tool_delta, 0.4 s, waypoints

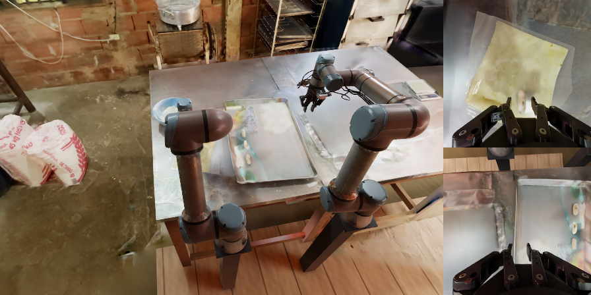R 482 932 1064, -1 100 -1, -99 -1 -11, 36. L -189 1139 992, 0 100 0, -97 0 -24, 50. Camera 1167, 0 76 64, 100 0 0

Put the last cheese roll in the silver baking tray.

R500500500500500500499 L501500507500500500459
